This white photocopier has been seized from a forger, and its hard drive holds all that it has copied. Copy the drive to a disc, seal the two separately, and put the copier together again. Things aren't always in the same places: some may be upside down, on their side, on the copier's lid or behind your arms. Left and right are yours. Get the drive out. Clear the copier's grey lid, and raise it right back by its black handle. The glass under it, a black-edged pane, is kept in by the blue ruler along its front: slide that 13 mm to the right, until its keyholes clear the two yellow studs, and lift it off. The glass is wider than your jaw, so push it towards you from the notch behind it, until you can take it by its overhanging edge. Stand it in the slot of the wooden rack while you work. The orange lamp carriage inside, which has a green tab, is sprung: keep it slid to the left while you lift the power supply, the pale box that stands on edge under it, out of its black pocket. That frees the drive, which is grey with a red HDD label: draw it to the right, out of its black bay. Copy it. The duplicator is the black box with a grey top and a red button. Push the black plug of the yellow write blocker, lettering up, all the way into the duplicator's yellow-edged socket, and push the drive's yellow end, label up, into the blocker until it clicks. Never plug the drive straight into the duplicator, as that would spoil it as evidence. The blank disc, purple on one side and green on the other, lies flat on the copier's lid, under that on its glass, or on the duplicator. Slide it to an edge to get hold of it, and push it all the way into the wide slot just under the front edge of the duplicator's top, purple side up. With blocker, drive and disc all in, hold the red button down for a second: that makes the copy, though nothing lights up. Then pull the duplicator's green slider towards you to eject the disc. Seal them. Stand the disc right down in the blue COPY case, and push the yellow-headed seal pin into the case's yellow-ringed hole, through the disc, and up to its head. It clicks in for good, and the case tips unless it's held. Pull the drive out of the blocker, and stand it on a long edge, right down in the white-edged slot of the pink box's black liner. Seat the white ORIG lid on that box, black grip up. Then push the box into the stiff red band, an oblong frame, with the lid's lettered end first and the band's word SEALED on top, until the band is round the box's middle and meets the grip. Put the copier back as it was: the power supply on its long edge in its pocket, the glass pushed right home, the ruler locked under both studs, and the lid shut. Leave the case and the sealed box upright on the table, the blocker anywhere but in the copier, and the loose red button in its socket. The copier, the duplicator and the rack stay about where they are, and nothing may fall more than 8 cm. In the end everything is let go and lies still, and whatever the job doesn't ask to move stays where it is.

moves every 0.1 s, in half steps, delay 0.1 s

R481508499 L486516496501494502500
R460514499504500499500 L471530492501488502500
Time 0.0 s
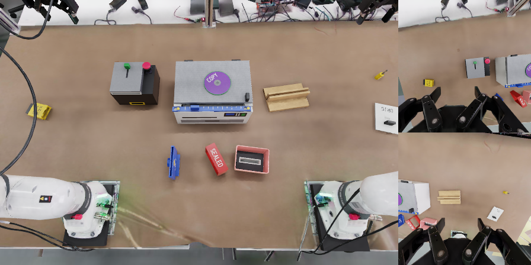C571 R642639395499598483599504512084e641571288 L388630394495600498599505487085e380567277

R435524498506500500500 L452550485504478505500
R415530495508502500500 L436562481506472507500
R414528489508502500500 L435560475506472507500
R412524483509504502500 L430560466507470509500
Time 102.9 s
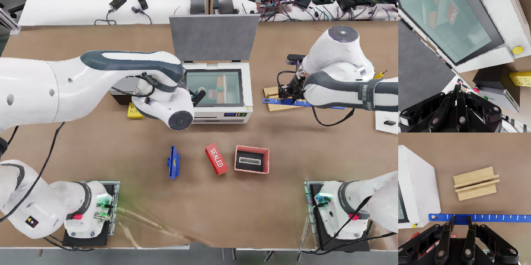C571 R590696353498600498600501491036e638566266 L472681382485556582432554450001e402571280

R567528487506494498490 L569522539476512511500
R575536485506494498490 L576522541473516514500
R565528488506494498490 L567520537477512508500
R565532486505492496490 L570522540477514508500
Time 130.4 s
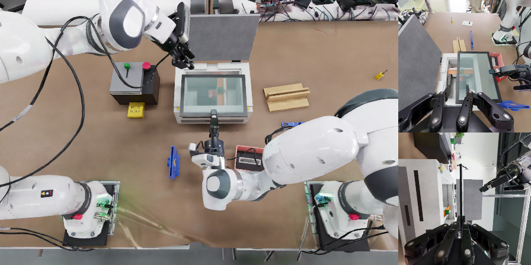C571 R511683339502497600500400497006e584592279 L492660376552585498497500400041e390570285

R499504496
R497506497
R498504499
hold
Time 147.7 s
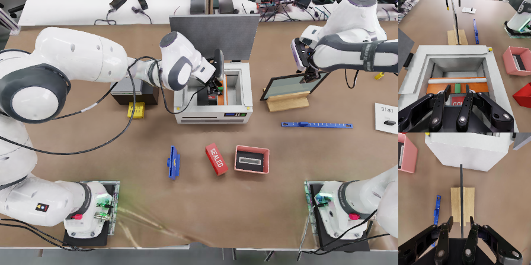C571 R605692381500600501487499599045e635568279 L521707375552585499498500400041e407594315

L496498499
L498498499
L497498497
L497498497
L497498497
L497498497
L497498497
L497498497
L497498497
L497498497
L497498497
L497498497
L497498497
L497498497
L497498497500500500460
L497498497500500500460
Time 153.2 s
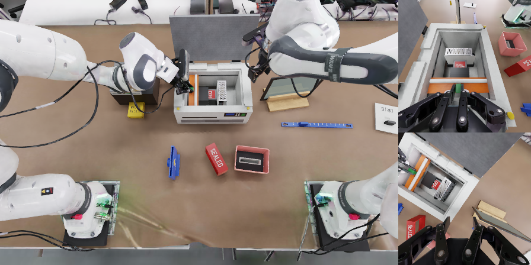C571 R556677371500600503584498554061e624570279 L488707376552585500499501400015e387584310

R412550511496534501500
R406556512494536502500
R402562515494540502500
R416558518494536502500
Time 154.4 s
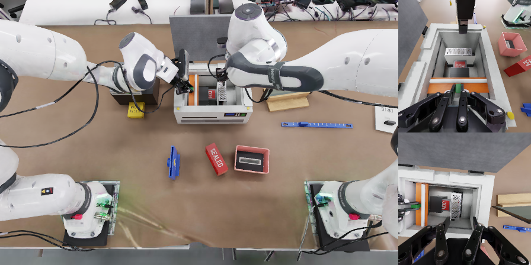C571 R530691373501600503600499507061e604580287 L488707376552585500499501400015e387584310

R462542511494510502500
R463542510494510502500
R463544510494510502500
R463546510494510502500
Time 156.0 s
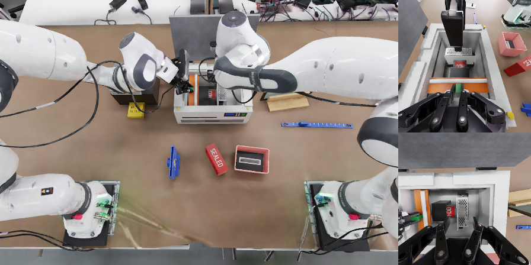C571 R523700375500600501600500498061e596587292 L488707376553585500499501400015e387584310

R507490494
R506492492
R504494491
R504494491
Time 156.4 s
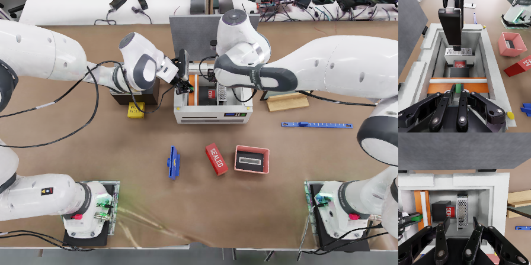C571 R523699376500600500600500499061e596587292 L488707376553585500499501400015e387584310

R504494493
R505494495
R507496494
R507500494
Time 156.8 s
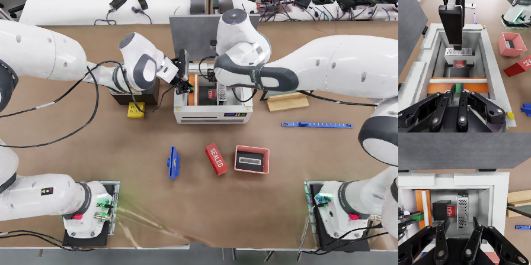C571 R523698375500600500600500499061e597587292 L488707376553585500499501400015e387584310

R505502496
R503502497
hold
hold
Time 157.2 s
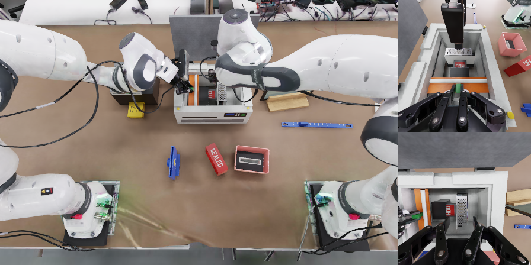C571 R524698375500600500600500499061e597587292 L488707376553585500499501400015e387584310

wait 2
R499516502
R498530501
R498542501
R497552503
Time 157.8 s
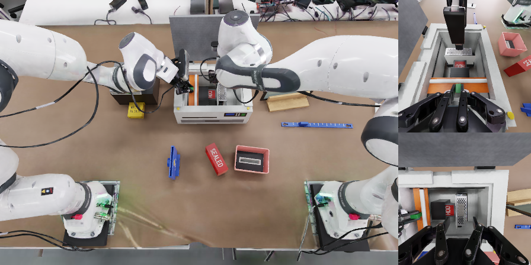C571 R524700374500600500600500499061e597587292 L488707376553585500499501400015e387584310

R495556505
R493560510
R491550513
R489548513
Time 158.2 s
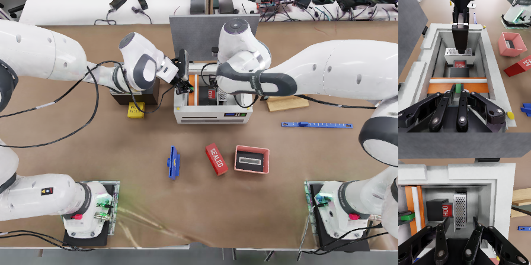C571 R525705373500600500600500499061e596587292 L488707376553585500499501400015e387584310

R489542513
R489540513
R491536513
R491536513498500501500
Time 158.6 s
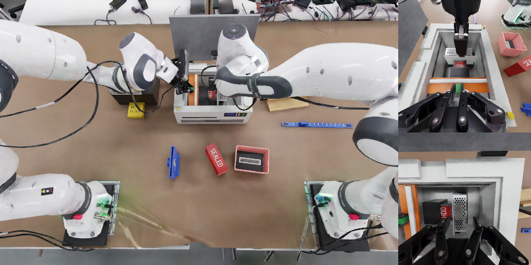C571 R524709373501600500600499499061e595589293 L488707376553585500499501400015e387584310

R491536513
R491536513
R490536515
R490530515
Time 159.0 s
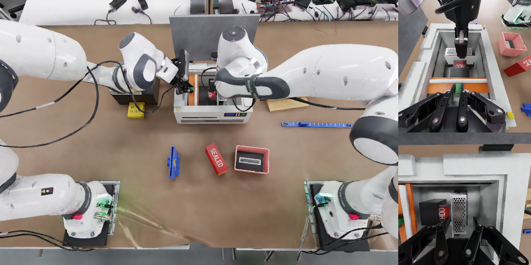C571 R525712373501600499600499499061e594590293 L488707376553585500499501400015e387584310

R490526515
R490520515
R490518515
R489516513
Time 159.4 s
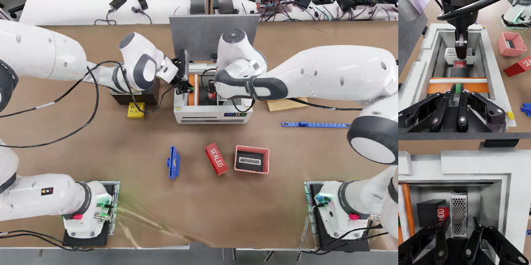C571 R524714373500600499600500499061e594591294 L488707376553585500499501400015e387584310

R491512513
R492506509
R493502506
R496498501
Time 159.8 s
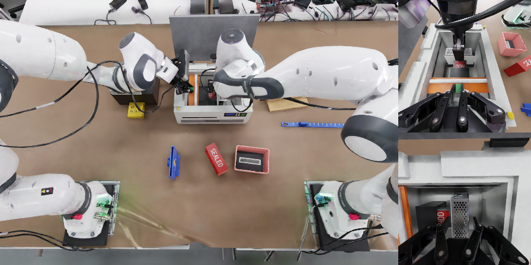C571 R523716374500600499600500499061e592593295 L488707376553585500499501400015e387584310

R499496498
R503496495
R505496495
R505496495
R505496495
R505496495
R505496495
R505496496
R503496497
R503496497
R503496497
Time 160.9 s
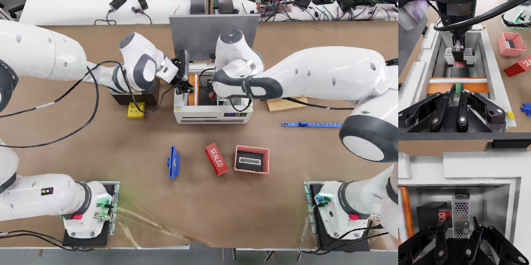C571 R523716375500600499600500499061e592593296 L488707376553585500499501400015e387584310

R503496497
R503496497
R503496497
R503498497
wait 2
R502502499500498500460
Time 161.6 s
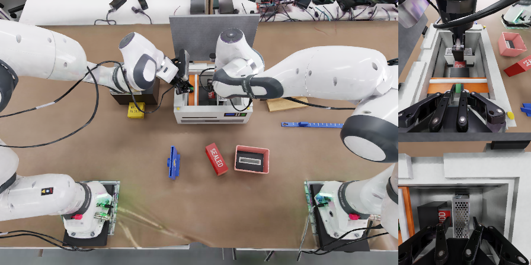C571 R523715374500600499600500499061e592593295 L488707376553585500499501400015e387584310

R500500500500498500460
R500500500500498500460
R500500500500498500460
R501500502500498500460
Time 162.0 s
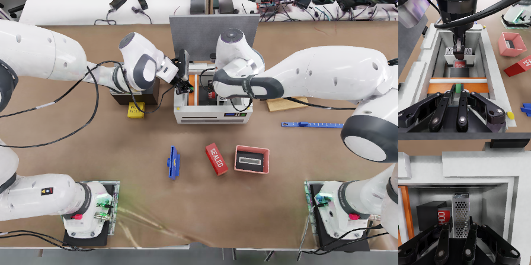C571 R523715374500600499600500499041e592593295 L488707376553585500499501400015e387584310

R501500502500498500460
R499500502500500500460
hold
hold
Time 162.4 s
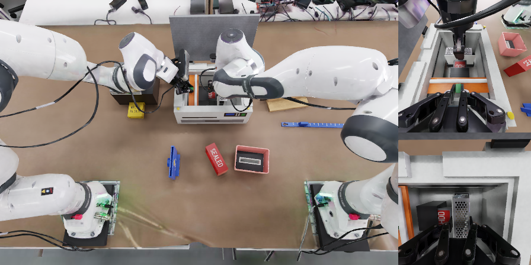C571 R523715374500600499600500499041e593593295 L488707376553585500499501400015e387584310

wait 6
R498488501
R500476500
R500464500
R500452500
R500446500
R500444500
R500448500
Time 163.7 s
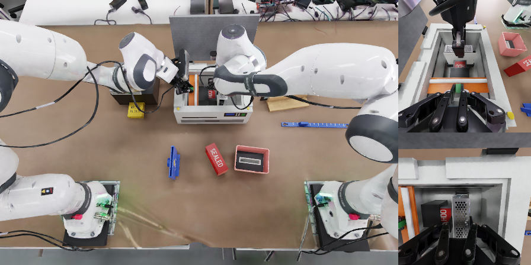C571 R523711374500600498600500499041e594591295 L488707376553585500499501400015e387584310

R502454499
R502466501
R503478503
R504486505
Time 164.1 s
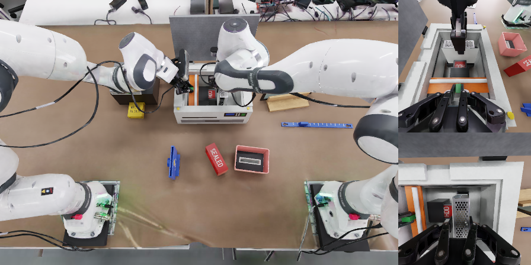C571 R523706373499600497600501499041e596589294 L488707376553585500499501400015e387584310

R504490505
R504490505
R504490505
R504490505
R501492504
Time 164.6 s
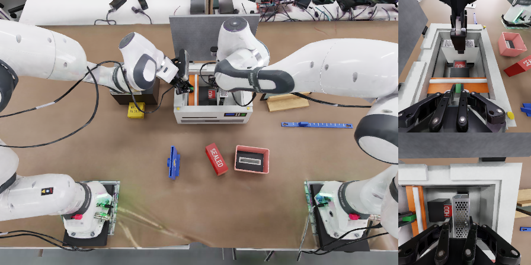C571 R523705374499600498600501499041e596589293 L488707376553585500499501400015e387584310

R501494502
hold
hold
hold
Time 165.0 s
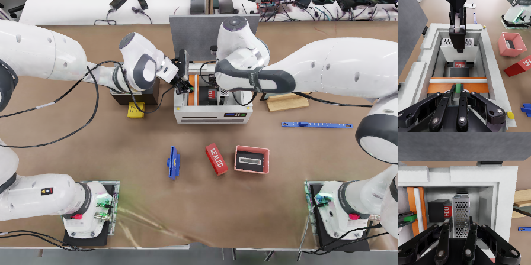C571 R524704374500600499600500499041e596588293 L488707376553585500499501400015e387584310

hold
hold
hold
hold
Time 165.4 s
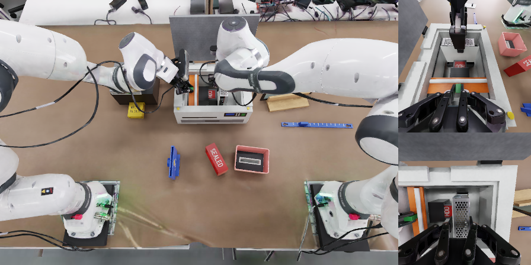C571 R523704374500600499600500499041e596588293 L488707376553585500499501400015e387584310

hold
R501482502
R500462500
R500426500
R498396501
R498380499
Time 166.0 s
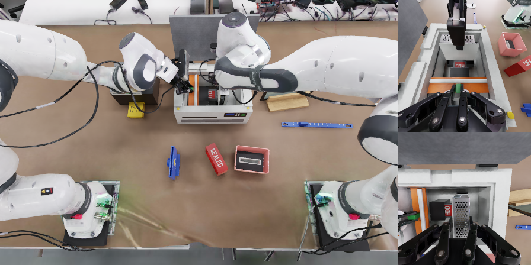C571 R524699374501600499600499499041e597587292 L488707376553585500499501400015e387584310

R499376498
R506392492
R513408488
R534420474498500501490
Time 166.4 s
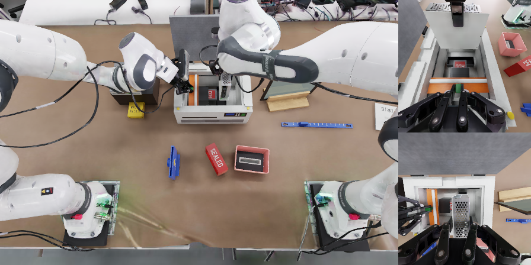C571 R524681374501600499600499499041e602582289 L488707376553585500499501400015e387584310

R554426462498502501490
R569438449496502501490
R579450440496504501490
R583458433
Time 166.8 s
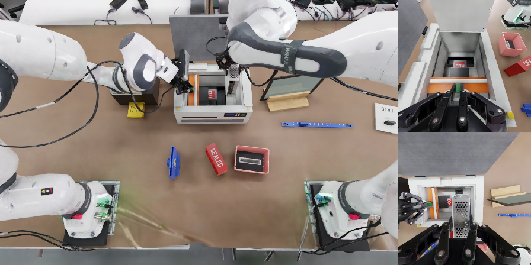C571 R531670371502600498600498497041e609577285 L488707376553585500499501400015e387584310

R561472443
R562486441
R566496440499500502490
R573502436499502502490
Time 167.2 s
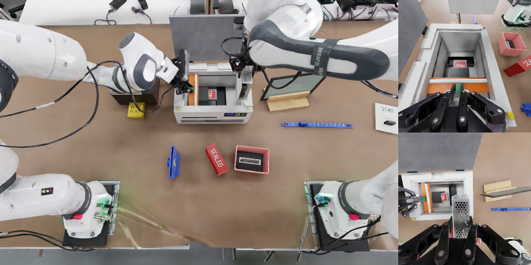C571 R542665364502600496600498496041e619571279 L488707376553585500499501400015e387584310

R556502449
R557508451502500506490
R559516450502500508490
R566526448502500508490
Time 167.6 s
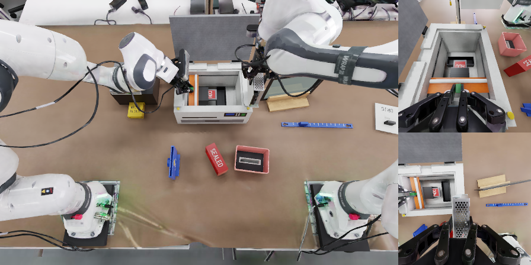C571 R551666357503600495600496494041e628568274 L488707376553585500499501400015e387584310

R570538445504498507490
R571544444504498507490
R568546447504498507490
R563554451506498507490
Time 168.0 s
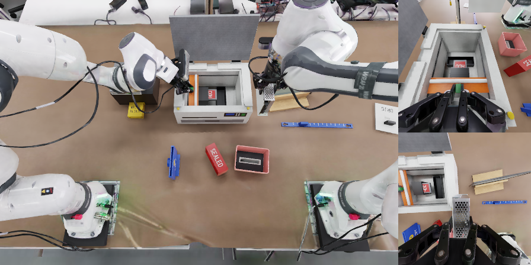C571 R562672349503600494600497495041e636566269 L488707376553585500499501400015e387584310

R558558456506498507490
R554564457506498507490
R537544471506498507490
R532546474506498507490
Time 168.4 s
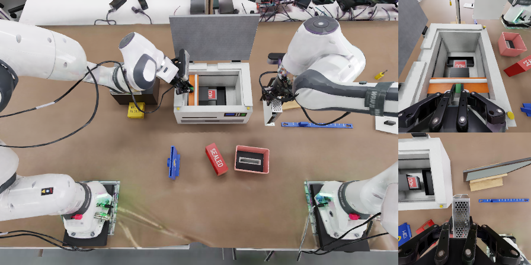C571 R571682343503600495600497495041e642566266 L488707376553585500499501400015e387584310

R529552477506498507490
R531562477508496506490
R533574476507496504490
R531580477507496504490
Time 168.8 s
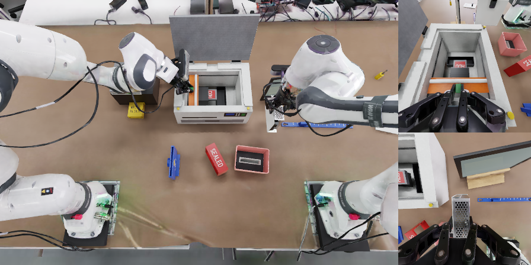C571 R575692339502600496600498496041e643566265 L488707376553585500499501400015e387584310

R525564485505496505490
R518566491505496505490
R514566498505496503490
R510554506
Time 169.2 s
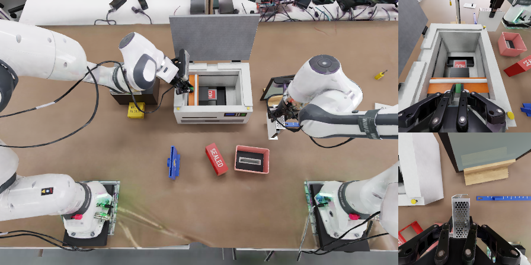C571 R579702334501600497600499496041e643566265 L488707376553585500499501400015e387584310

R507554509
R506552513
R502540516
R502540516
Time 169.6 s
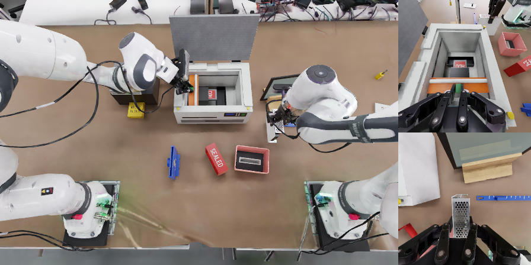C571 R580709333501600498600499496041e639566268 L488707376553585500499501400015e387584310

R500536515
R500532515
R499532513
R499530513
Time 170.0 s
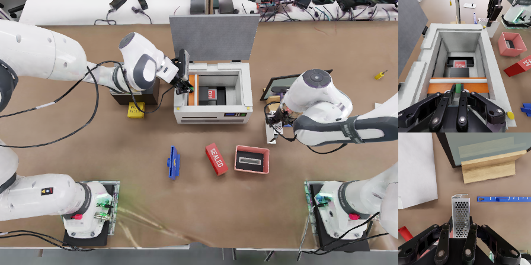C571 R580713333502600499600498497041e636566270 L488707376553585500499501400015e387584310

R499526511
R497526511
R497526511
R496524509
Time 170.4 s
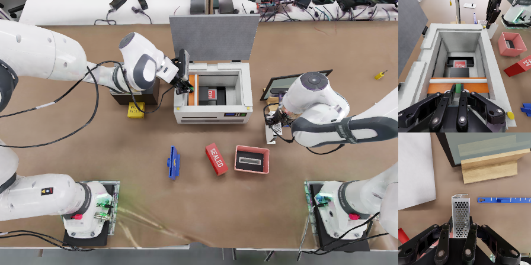C571 R581716333502600499600498497041e633567272 L488707376553585500499501400015e387584310

R496520509
R496516507
R496510507
R496508507
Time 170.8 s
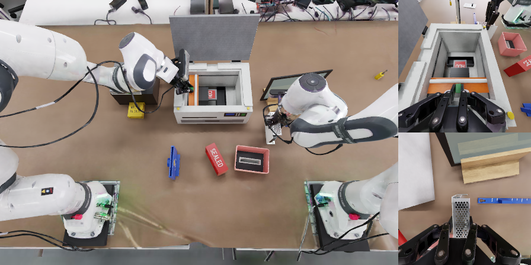C571 R581718334503600499600497498041e631567273 L488707376553585500499501400015e387584310

R496508507
R496508507
R498508507
R497508505
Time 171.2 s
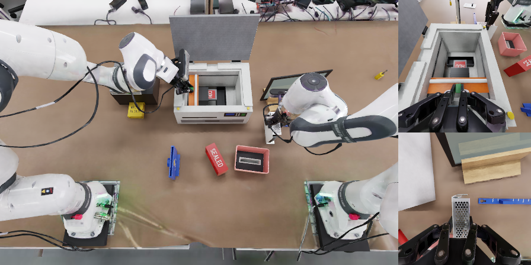C571 R580718334501600499600499498041e631567274 L488707376553585500499501400015e387584310

R497506503
R497506503
R498504501
R501500498
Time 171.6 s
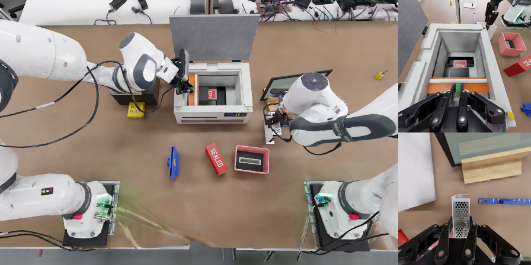C571 R580718334501600499600499498041e631567274 L488707376553585500499501400015e387584310

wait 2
R501500498500500500526
R501500498500500500526
R501500498500500500526
R501500498500500500520
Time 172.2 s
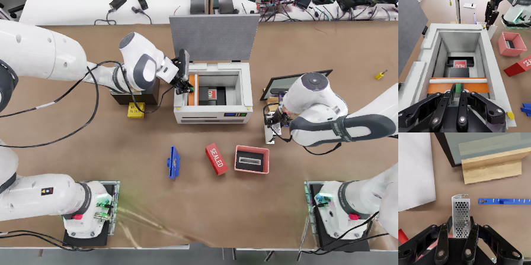C571 R580718334500600499600500497053e631567274 L488707376553585500499501400015e387584310

R503502495499500498507
R503500495
hold
hold
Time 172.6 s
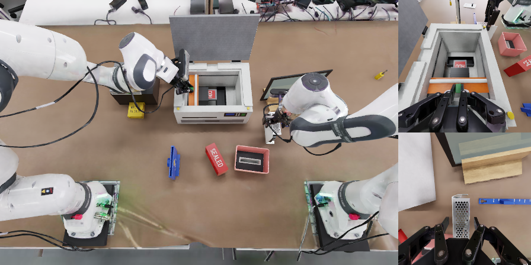C571 R580718334500600499600500498067e631567274 L488707376553585500499501400015e387584310

hold
hold
hold
hold
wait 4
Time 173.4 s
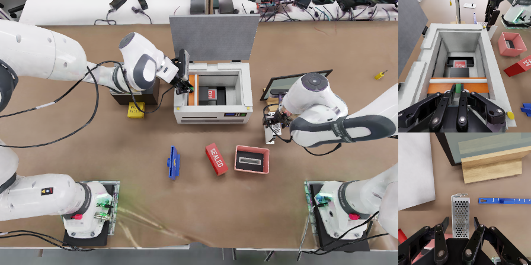C571 R581718334501600499600499498067e631567274 L488707376553585500499501400015e387584310

hold
R499478502
R499458502
R495430505501494502509
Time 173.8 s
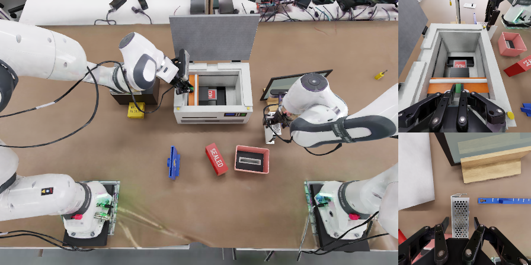C571 R581718334502600499600498498067e632567273 L488707376553585500499501400015e387584310

R491406507501490504509
R485406513502476508508
R480416516502462508500
R473432522502450508500
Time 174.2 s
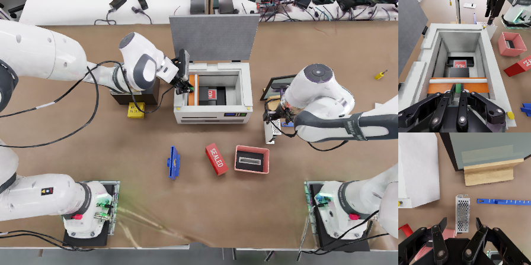C571 R580708335501600499600499503075e638566268 L488707376553585500499501400015e387584310

R466446526502444508500
R454454530502442508500
R444460530502442506500
R430462530502442506500
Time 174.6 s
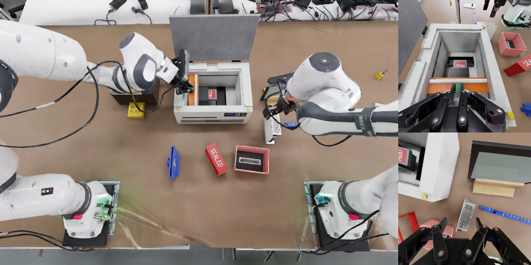C571 R576699340499600502596501528075e641566266 L488707376553585500499501400015e387584310

R421466531500442506500
R412474535500442506500
R406484541498444507500
R399492547497444505500
